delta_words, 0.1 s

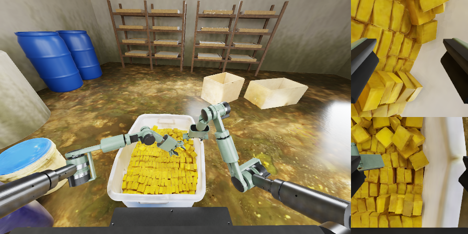R 132 585 522, 0 91 41, 100 -1 0, 75. L 51 713 528, 62 76 18, 69 -64 33, 56. Base. Camera 1027, 1 61 79, 100 -2 0

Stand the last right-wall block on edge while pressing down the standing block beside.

R right 0 tipaway 0 L left 1 down 8 away 13 tipaway 14 cw 11 tipleft 7 open 1 B500500500
